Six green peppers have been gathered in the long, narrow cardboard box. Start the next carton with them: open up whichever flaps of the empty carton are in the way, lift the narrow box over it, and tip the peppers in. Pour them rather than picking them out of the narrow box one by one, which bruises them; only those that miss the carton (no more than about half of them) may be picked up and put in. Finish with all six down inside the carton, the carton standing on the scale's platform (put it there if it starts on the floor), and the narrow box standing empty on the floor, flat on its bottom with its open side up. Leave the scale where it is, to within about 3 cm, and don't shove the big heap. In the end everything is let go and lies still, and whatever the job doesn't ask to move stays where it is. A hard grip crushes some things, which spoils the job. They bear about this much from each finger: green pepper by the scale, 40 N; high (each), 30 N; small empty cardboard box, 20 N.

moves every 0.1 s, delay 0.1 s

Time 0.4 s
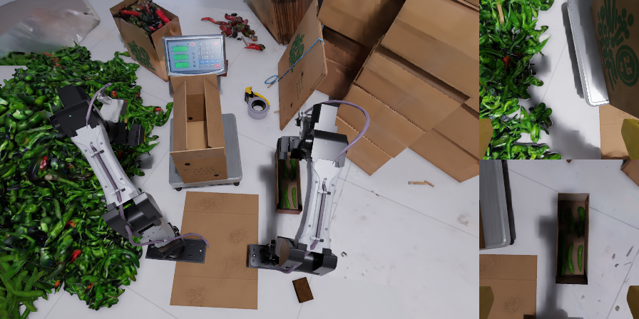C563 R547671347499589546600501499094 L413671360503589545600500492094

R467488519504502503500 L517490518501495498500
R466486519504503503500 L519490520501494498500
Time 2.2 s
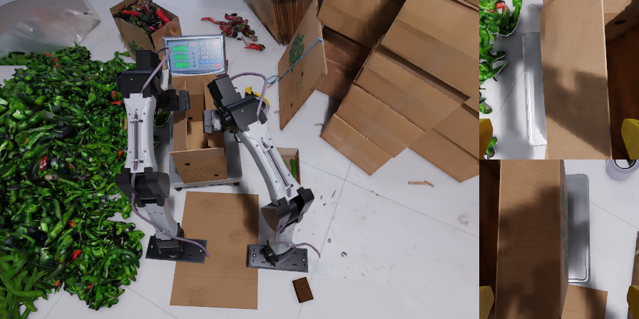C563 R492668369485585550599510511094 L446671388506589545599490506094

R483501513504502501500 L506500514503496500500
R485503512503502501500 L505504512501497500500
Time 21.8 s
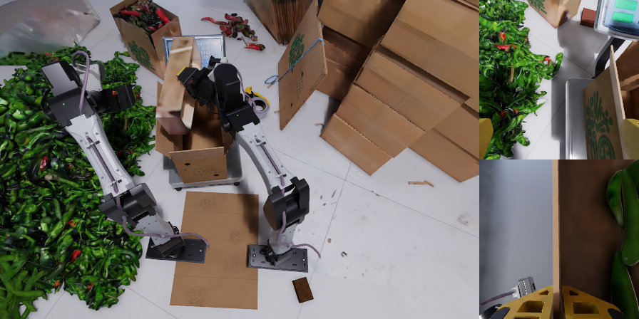C563 R458637390419503559510599509003 L407652381502567574598485511094

R498501492493505526500
R501499492493505527500
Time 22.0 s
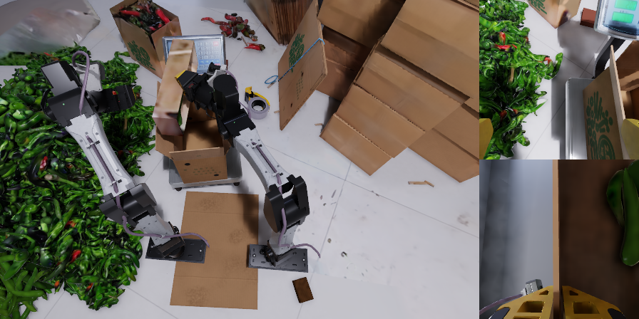C563 R457638390420492560497600509003 L407652381502567574598485511094

R506498493493506526500
R509497495493506526500
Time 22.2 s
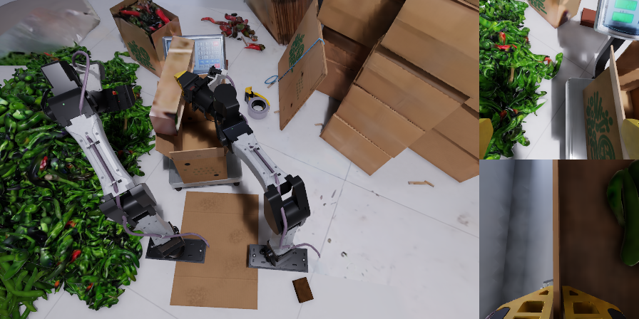C563 R457636389422483561487598511003 L407652381502567574598485511094

R513491496494507526500
R516485496495507527500
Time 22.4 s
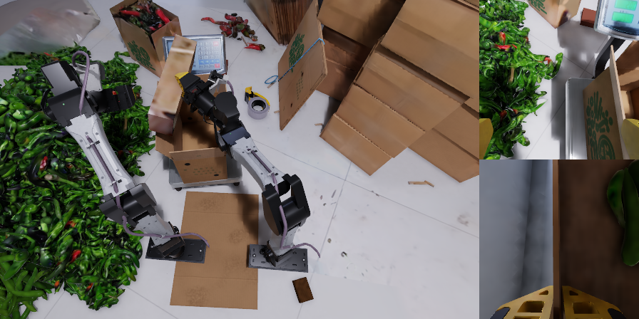C563 R458635388428470563471595513003 L407652381502567574598485511094

R519481496495507527500
R521479496496507527500
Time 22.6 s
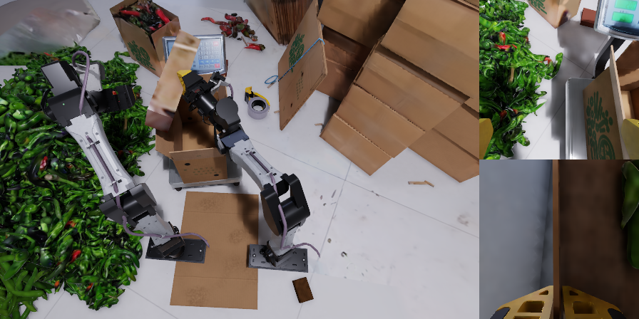C563 R461630387435460564460590516003 L407652381502567574598485511094

R521480497496507525500
R520482497496507524500
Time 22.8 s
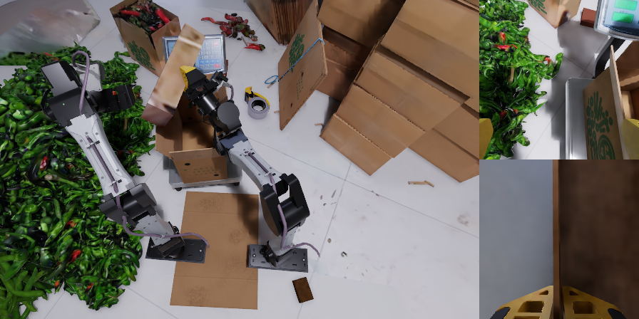C563 R464625386443450565449584519003 L407652381502567574598485511094

R513493500495505517500
R506501501494502510500
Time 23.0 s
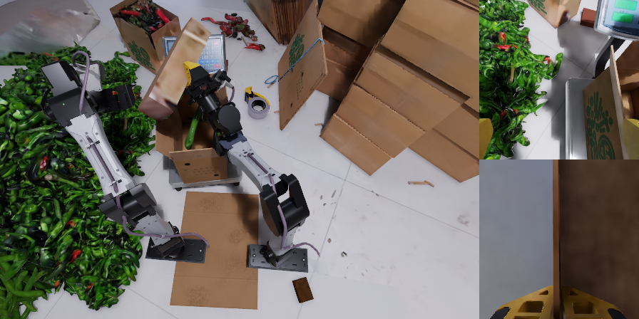C563 R467621385451443566441578523003 L407652381502567574598485511094

R502506501494501506500
R499506500496500504500
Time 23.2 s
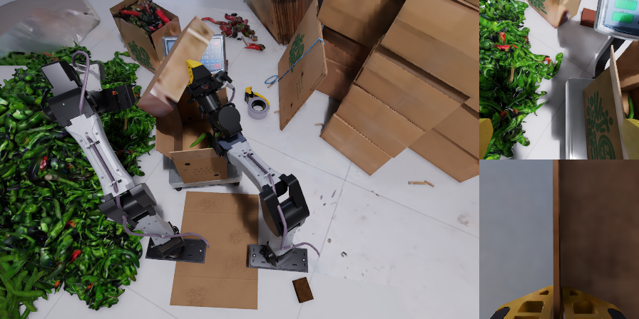C563 R468620386454442567438575523003 L407652381502567574598485511094

R498506499496499503500
R497506498497499503500
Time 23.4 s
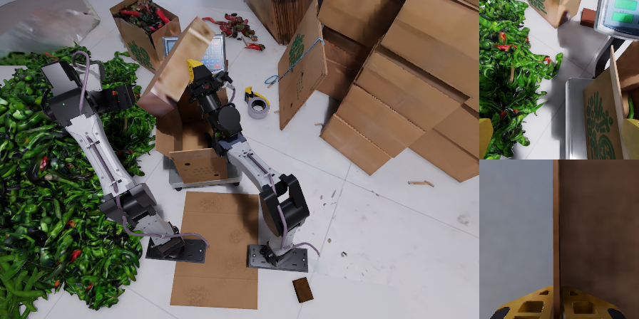C563 R469620386455442568438575522003 L407652381502567574598485511094

R497506498497499502500
R498507499
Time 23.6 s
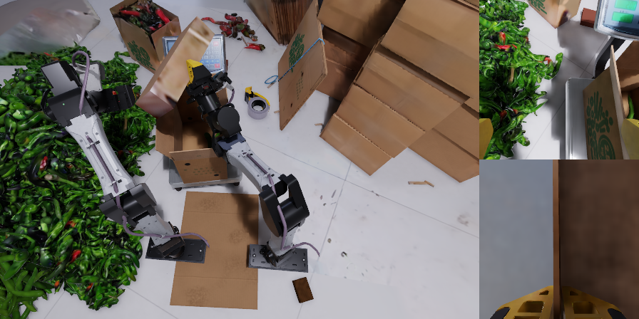C563 R468620385456442568436574521003 L407652381502567574598485511094

R500506500
R500504501
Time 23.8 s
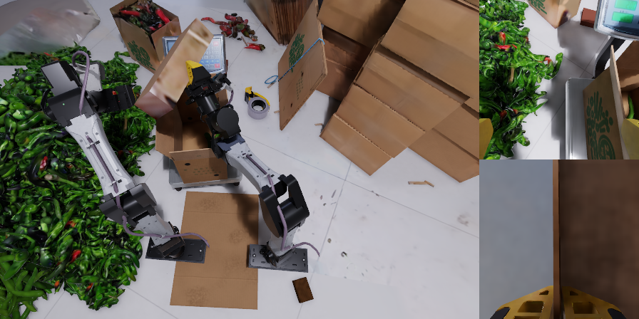C563 R468621385456443569436574520003 L407652381502567574598485511094

hold
hold
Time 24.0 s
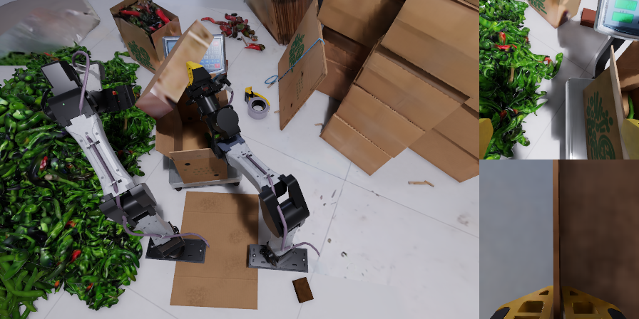C563 R468621385456443570436574520003 L407652381502567574598485511094

hold
R510500497499500494500
R520499494497499488500
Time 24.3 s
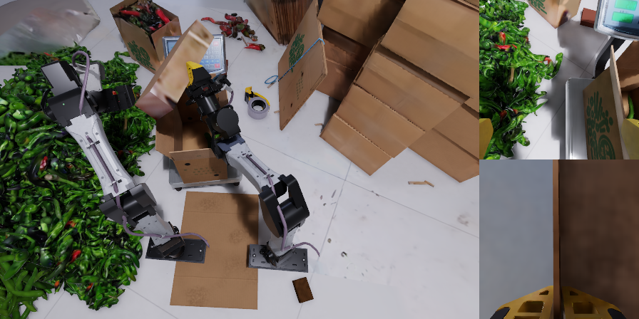C563 R468622385456444570436574519003 L407652381502567574598485511094

R531497490497498482500
R540493488499498479500
